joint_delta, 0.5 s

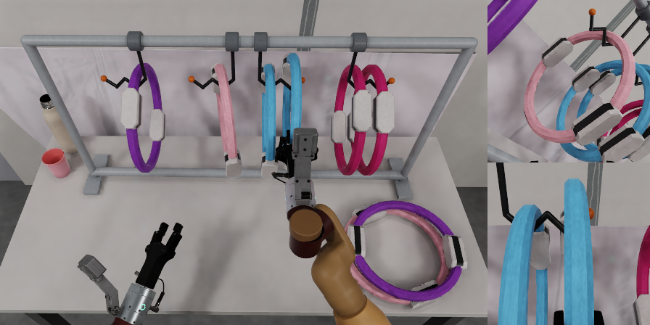R joints 33 12 -30 -111 33 41 -45, 598 -120 341, 100 -4 -8, -4 -100 0, 22. L joints 20 38 13 -116 -73 -18 -10, 449 167 199, 91 -36 19, -40 -65 64, 55. Camera 1 1 1008, 62 -1 -79, -2 -100 -1

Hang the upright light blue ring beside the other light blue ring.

R470506475520480451501478 L500500500500500500500501
